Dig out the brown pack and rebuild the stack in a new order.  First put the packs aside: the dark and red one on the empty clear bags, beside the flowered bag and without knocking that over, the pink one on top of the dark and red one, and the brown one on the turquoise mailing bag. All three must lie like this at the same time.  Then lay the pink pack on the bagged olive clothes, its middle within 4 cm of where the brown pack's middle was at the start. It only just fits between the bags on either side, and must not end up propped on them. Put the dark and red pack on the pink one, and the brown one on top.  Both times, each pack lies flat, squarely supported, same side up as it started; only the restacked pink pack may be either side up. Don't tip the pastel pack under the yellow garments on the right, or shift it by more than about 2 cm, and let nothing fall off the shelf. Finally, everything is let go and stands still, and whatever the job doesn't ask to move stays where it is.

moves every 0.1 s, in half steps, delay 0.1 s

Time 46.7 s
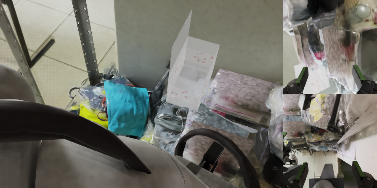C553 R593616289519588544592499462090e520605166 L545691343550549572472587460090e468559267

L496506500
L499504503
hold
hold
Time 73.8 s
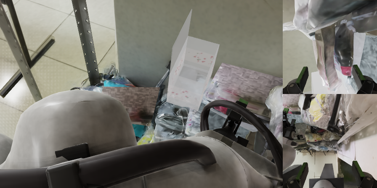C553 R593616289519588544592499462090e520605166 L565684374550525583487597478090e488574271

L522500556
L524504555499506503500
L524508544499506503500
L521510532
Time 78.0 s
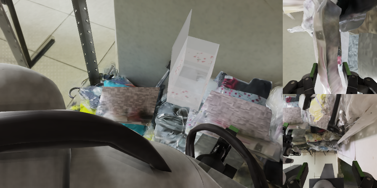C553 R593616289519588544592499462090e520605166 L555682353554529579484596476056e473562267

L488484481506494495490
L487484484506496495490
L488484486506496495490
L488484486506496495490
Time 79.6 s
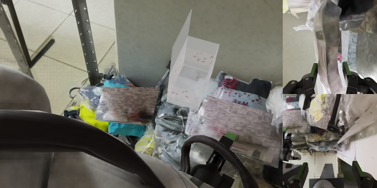C553 R593616289519588544592499462090e520605166 L552680348553525581486597479056e469560266

hold
L485516483502502499490
L468530467503504496490
L458546456504504496490
L455558451504504494490
L468570464504504494490
L481578480504504494490
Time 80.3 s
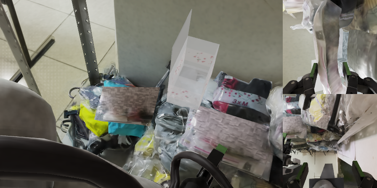C553 R593616289519588544592499462090e520605166 L546685341554525581486597480055e470562263

L491588496504502494490
L498596505504500494490
L505602511504500494490
L509606513504500494490
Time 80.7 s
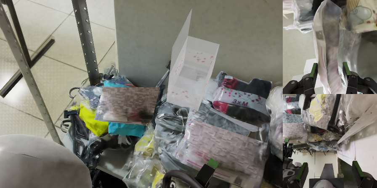C553 R593616289519588544592499462090e520605166 L543695337555523580486597481055e475570255

L510598515504498494490
L508590516504498494490
L508576516504498494490
L505564515501500493490
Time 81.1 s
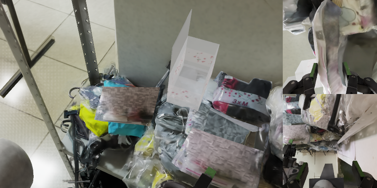C553 R593616289519588544592499462090e520605166 L544705337555520581487598484055e481581249

L504548516
L501538515
L501530515498498496521
L498526514498498496521
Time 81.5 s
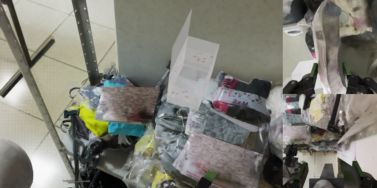C553 R593616289519588544592499462090e520605166 L544709337556519581488598486055e484587246

L498524514498498496521
L496526513496498497515
L497524513496498497505
L497520508
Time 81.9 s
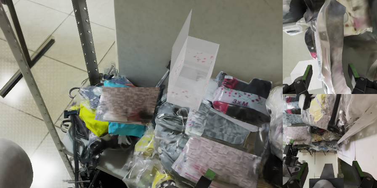C553 R593616289519588544592499462090e520605166 L544710338556518581489598485076e485588246

L500512504
L502506499
L501502497
L500500496
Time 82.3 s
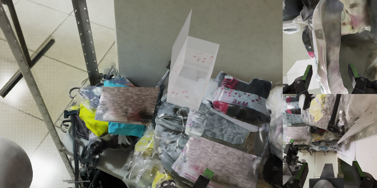C553 R593616289519588544592499462090e520605166 L544712340556518581490598485076e486591246

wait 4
L497498495
L497498490
L493498477494500505500
L489496465490500507500e483460511
L487474466486500512500
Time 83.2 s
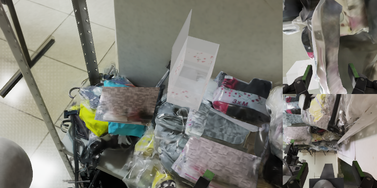C553 R593616289519588544592499462090e520605166 L544713338556519581490598483076e486590246

L486450469483500515500
L487418480479500520500
L490396489475500522500
L491388500473500523500
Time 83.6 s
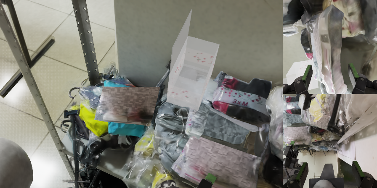C553 R593616289519588544592499462090e520605166 L544708334555528579486596476076e481580251

L490388507472500523500
L499414530472500523500
L508438547473502523500
L507464546480502517500
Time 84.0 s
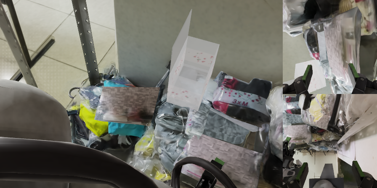C553 R593616289519588544592499462090e520605166 L546694337551542575478591464076e471562266

L516480559483502515500
L529488566485504514500
L536492567487504513500
L543492579488504515500
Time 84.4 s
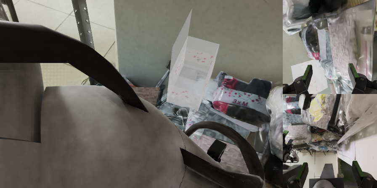C553 R593616289519588544592499462090e520605166 L548691346547553571474585454076e469557277

L546494586488504515500
L544498583490504516500
L545500585490504516494
L546504582490506516494e558538531
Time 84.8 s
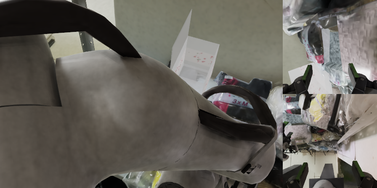C553 R593616289519588544592499462090e520605166 L553689357544560567471580447076e472558283

L545506576490506516495e559542533
L535510556493506513500
L532512545495506512500
L529512535495506512500
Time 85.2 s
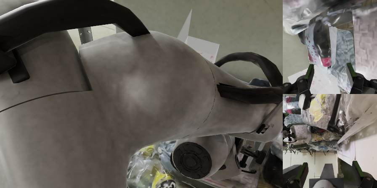C553 R593616289519588544592499462090e520605166 L558687368541565563468576443070e478561287

L529512530495508512500
L526512529496506511500
L523512528496506509500
L519512524496504509500
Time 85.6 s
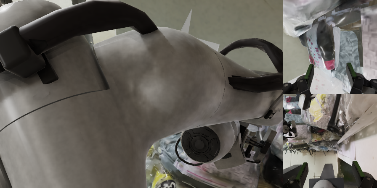C553 R593616289519588544592499462090e520605166 L560687373540568561465573441070e481564290

L518512522496504509500
L517512520497504508500
L517510520497504508500
L514510518497504508500
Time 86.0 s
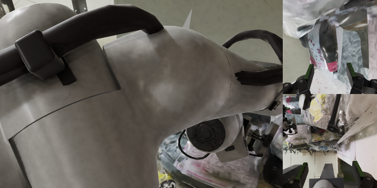C553 R593616289519588544592499462090e520605166 L562687376539570560464571440070e483566291

L511510512499504507500
L508510507499504507500
L506510504500504504500
L506510504
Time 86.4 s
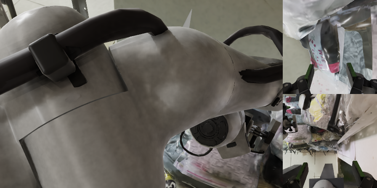C553 R593616289519588544592499462090e520605166 L563688377539571559463571439070e485567292

L504508504
L504508503
L503506501
L504506498
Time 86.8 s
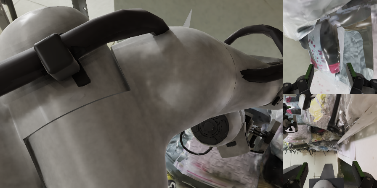C553 R593616289519588544592499462090e520605166 L563688377539571559462570440070e485568292

L504502498
hold
hold
hold
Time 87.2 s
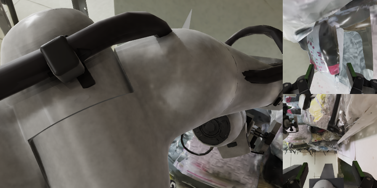C553 R593616289519588544592499462090e520605166 L564689377539571558461570440070e486569293

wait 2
L502510521492498506500
L507518541483498511500
L507518546486500512500
L509522558487500513500
L510526551488500513500
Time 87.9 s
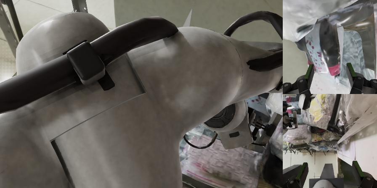C553 R593616289519588544592499462090e520605166 L564690381536577553459563435070e490573295

L514524545488502513500
L515522535492502511500
L514516522496500506500
L510510515
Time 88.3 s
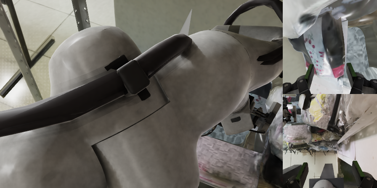C553 R593616289519588544592499462090e520605166 L565693386532583547455556431070e495581299

L507512505
L504514503
L501516502
L500518500
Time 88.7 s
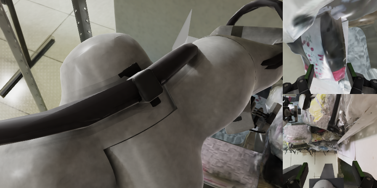C553 R593616289519588544592499462090e520605166 L565695387531583546454556431070e497584300

L500520500
L501520502
L502518504
L501514506
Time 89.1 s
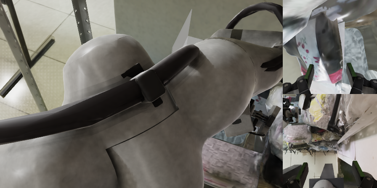C553 R593616289519588544592499462090e520605166 L565697386530584545454555430070e498585300

L501510506e497496508
L500510504
L500508504
L500506504
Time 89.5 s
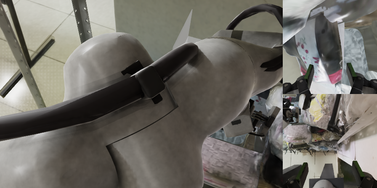C553 R593616289519588544592499462090e520605166 L566698386531584545454555430071e497585301

L499506503
L496504502
L496504502
L496502500
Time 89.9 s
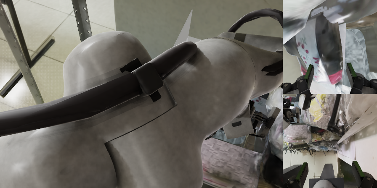C553 R593616289519588544592499462090e520605166 L566699387531583547455556431071e497584301

L496502500
L496502500
L496502500
L496502500
L496500500
L496500500
L496500500
L490502489
L486502478
L481502467
